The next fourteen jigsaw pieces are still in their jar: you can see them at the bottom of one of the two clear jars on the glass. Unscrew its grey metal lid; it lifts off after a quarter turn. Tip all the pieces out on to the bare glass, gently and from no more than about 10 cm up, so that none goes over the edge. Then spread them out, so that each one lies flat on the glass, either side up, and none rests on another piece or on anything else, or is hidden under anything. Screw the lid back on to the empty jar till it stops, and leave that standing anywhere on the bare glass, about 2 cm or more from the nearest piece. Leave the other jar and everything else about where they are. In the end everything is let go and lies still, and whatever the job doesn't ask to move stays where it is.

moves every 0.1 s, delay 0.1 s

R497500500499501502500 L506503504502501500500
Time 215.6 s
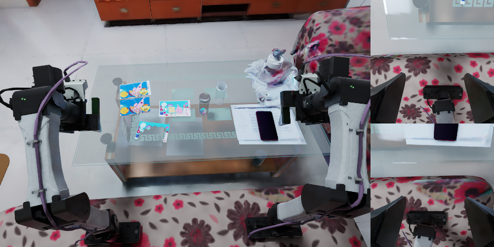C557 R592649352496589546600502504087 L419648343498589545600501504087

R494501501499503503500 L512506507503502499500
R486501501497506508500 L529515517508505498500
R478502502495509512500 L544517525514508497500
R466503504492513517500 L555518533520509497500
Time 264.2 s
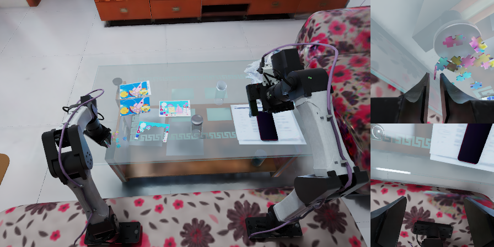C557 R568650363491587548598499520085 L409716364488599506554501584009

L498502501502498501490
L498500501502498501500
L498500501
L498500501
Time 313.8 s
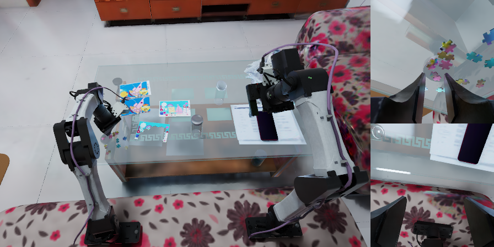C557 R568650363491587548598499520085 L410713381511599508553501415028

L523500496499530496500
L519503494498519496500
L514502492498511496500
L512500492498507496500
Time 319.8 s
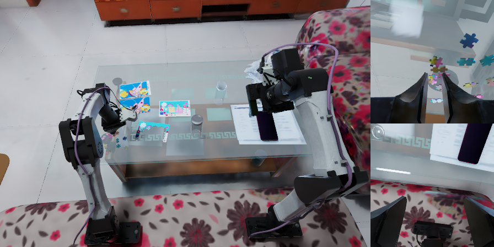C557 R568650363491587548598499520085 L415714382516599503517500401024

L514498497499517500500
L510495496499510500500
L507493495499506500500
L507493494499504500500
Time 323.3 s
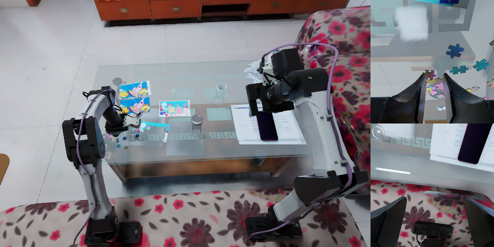C557 R568650363491587548598499520085 L419717380517599498502498400023

L501511508501500500495
L501509506500500500495
L501509506500500500495
L501509505500500500495
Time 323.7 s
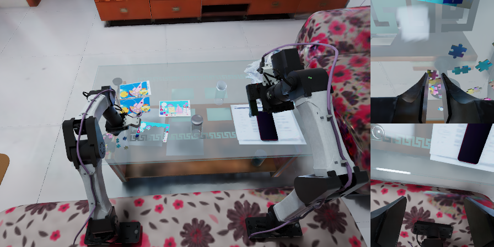C557 R568650363491587548598499520085 L419717381517599500502499400016

L501509504499499500495
L502509504499499500495
L502509503499500500495
L502509503499500500495
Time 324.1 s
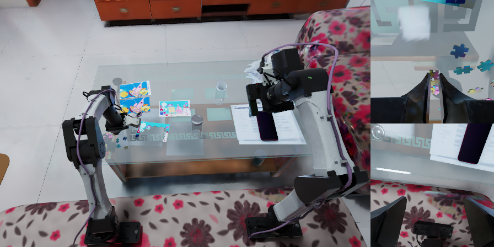C557 R568650363491587548598499520085 L419717381517599500502500400010

L501509503499500500495
L501509503499499500495
L501509503
L501509503
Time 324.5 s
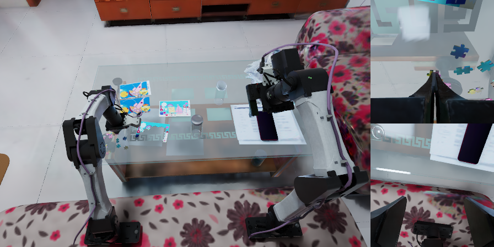C557 R568650363491587548598499520085 L419717382516599500502499400000

L501508502
L501508502
L501508502
L501508502
L501508502
L501508502
L501508502
L501508502
L501508502
L501501502500503499506
L501494502500505499506
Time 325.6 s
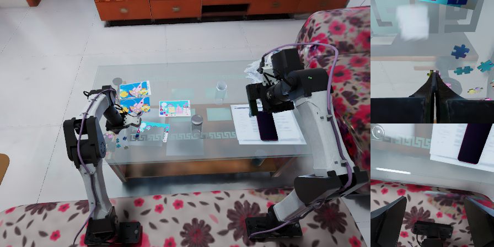C557 R568650363491587548598499520085 L419717382516599499503499400000

L501488502500504499516
L502483501500504499515
L503484498500503499520
L504487495499502499512
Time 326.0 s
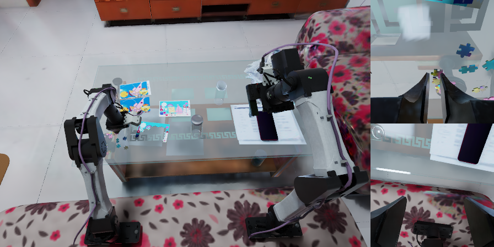C557 R568650363491587548598499520085 L419716384516599500500500400019

L504491493499502499507
L503493494
L501493493
L501493493
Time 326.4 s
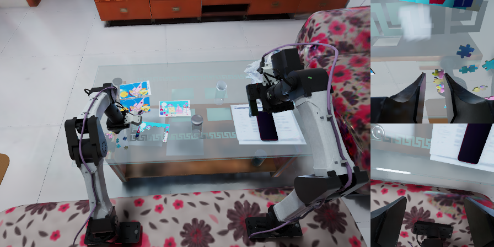C557 R568650363491587548598499520085 L420716384516599500499500400026

L501493494
L500493493
L500493493
L501493494
L501493493
L501493494
L500493494
L500492497
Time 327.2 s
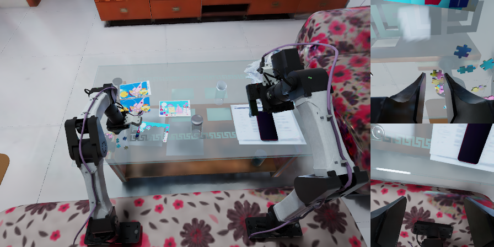C557 R568650363491587548598499520085 L420716383516599498498498400026

L500492498
L500492500
L499493501
L499497502
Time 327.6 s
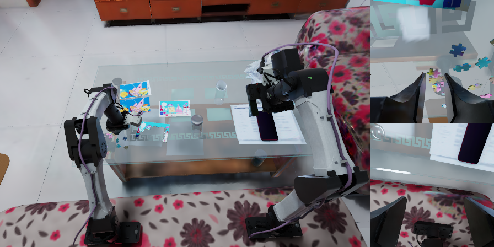C557 R568650363491587548598499520085 L421714382516599498498499400026

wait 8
L498506501
L496510501
L497515502
L498521502
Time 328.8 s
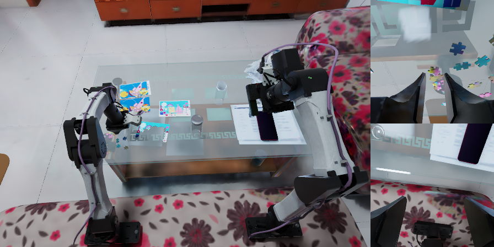C557 R568650363491587548598499520085 L421714382517599498498499400026

L497523502
L497524504
L497520505
L497517505
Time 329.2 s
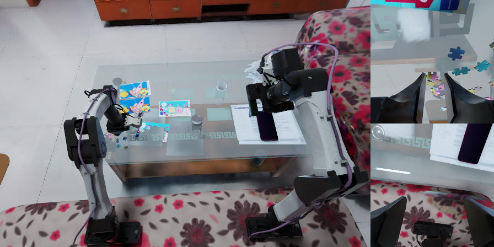C557 R568650363491587548598499520085 L421717381517599498498499400026

L497515504500500500495
L497514503500500500495
L498511503499500500495
L498510503499499500495
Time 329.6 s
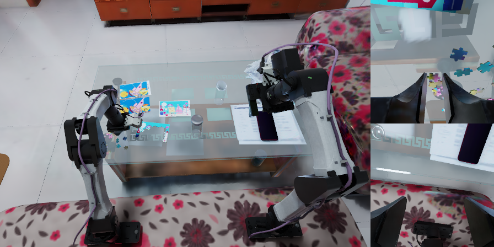C557 R568650363491587548598499520085 L421717382517599499498499400022

L498509503499499500495
L497510503499499500495
L497510503499499500495
L498509503500499500495
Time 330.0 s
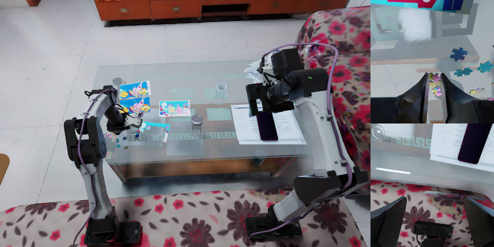C557 R568650363491587548598499520085 L421717382517599499498499400015

L498510503499499500495
L498509503500500500495
L498508503500500500495
L498507502500500500495
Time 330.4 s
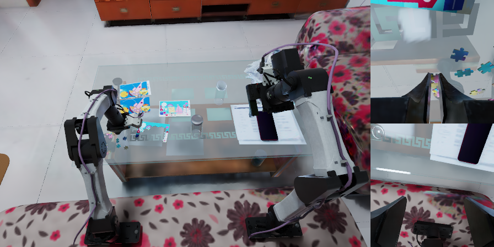C557 R568650363491587548598499520085 L421717382517599499498499400011

L498507502500500500495
L498507502500500500495
L498507502500500501508
L498507502
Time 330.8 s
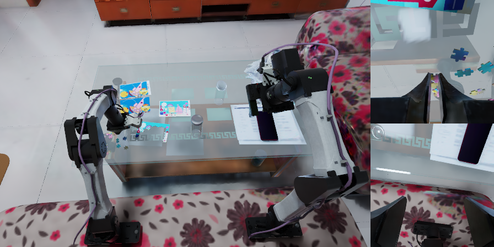C557 R568650363491587548598499520085 L421717382517599498498499400011

L498507502
L499507501
L499507501
L499507501
L499507501
L499498500
L499489500
L507483503500502501500
L516477504500504501500
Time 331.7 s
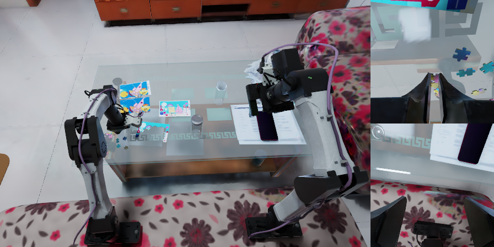C557 R568650363491587548598499520085 L420717384517599499498500400011

L524484501499506501500
L529493498498507500500
L525502493497506500500
L516505492497504500500
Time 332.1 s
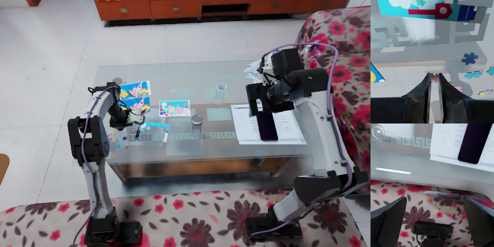C557 R568650363491587548598499520085 L426717386517599500493501400011

L508502492
L506499494
L506499494499501501514
L506499494499501501514
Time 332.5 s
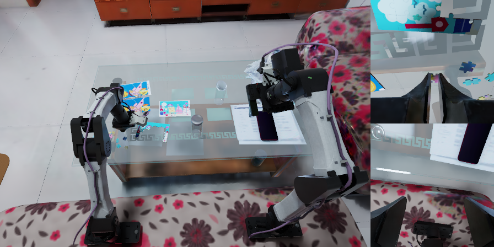C557 R568650363491587548598499520085 L426717386517599499492501400014

L506499493498501501510
L505499488496501500500
L505499488496501500500
L505499488496501500500
L505491488496501500500
L505484488496501500500
L503472487496490500507
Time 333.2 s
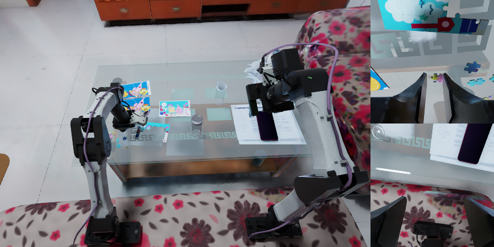C557 R568650363491587548598499520085 L426717387517599501492502400023

L499460486497479500507
L496458485499466499513
L494459483499458499509
L491458482501452498515
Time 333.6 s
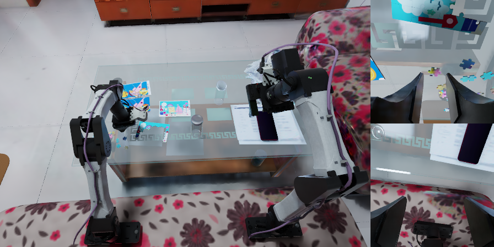C557 R568650363491587548598499520085 L426714385517599501516498401038

L490453483503449499510
L490452484504447499515
L491455487505447500509
L490460488505446501514
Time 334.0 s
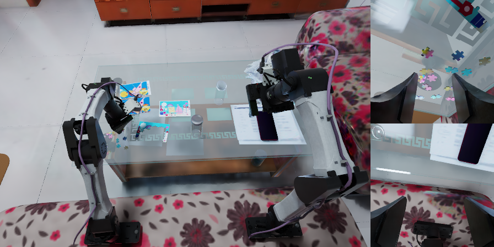C557 R568650363491587548598499520085 L422707382516598508560497420056

L489462488505446502510
L487462489505446503515
L486460490506446503510
L485460490506446504514
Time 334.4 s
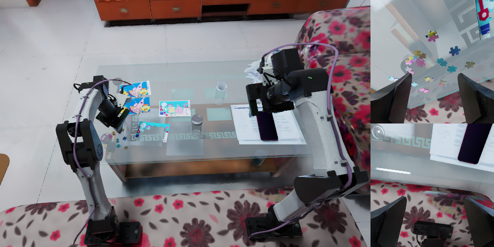C557 R568650363491587548598499520085 L418703379511599513591495460073

L485460489506445504509
L487465490506453504510
L489469491506460505505
L492473492506474505500
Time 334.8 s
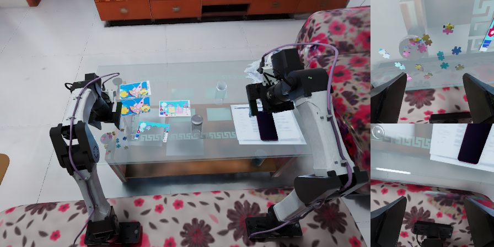C557 R568650363491587548598499520085 L415699378503599516600496505086

L495475495506484505500
L496475497506491505500
L496475497506494505500
L496475497506496505500
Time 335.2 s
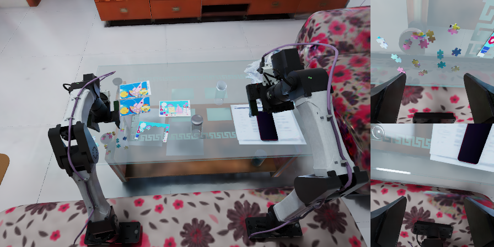C557 R568650363491587548598499520085 L415699377502599516599496516086

L496475497506497506500
L496476498506498505500
L498481499505499504500
L499489500503500502500
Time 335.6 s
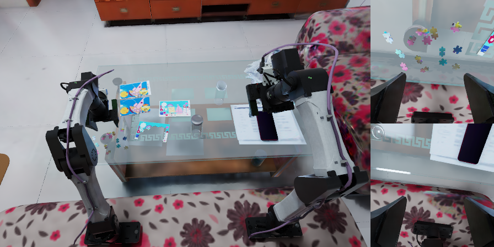C557 R568650363491587548598499520085 L413693376497598520598499519086

L500497500
L501502500
L501503500
L501503500
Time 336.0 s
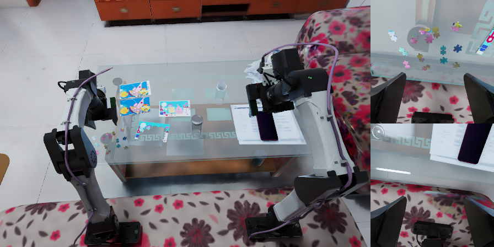C557 R568650363491587548598499520085 L413692376496598522598500519086

L500503500
L501502501
hold
hold
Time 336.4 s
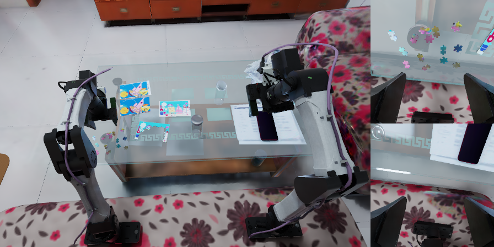C557 R568650363491587548598499520085 L413692376496598521598500519086

hold
hold
hold
hold
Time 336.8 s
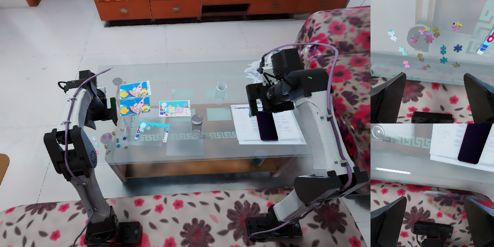C557 R568650363491587548598499520085 L413692376496598521598500519086

hold
hold
hold
hold
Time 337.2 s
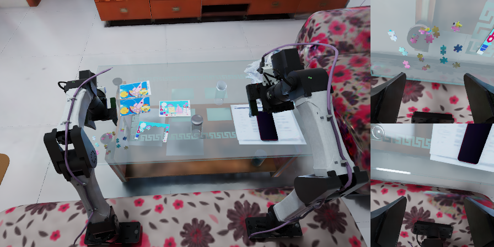C557 R568650363491587548598499520085 L413692376496598521598500519086

done
